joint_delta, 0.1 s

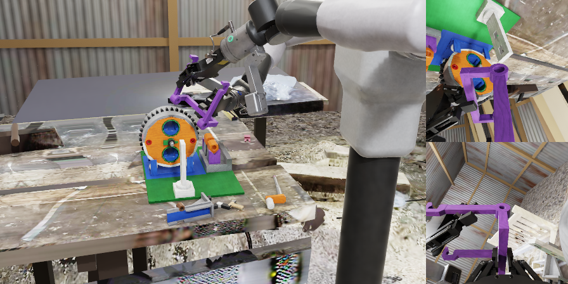R joints 62 50 -97 -106 130 -15 22, 448 50 195, 49 87 8, 42 -15 -89, 12. L joints -112 56 107 -120 77 -33 -22, 483 59 264, 67 -48 -57, 68 71 20, 23. Camera 489 1137 531, -6 -93 -36, -100 6 0

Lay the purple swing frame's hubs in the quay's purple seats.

R500500500500500500500488 L515494494508507502499499
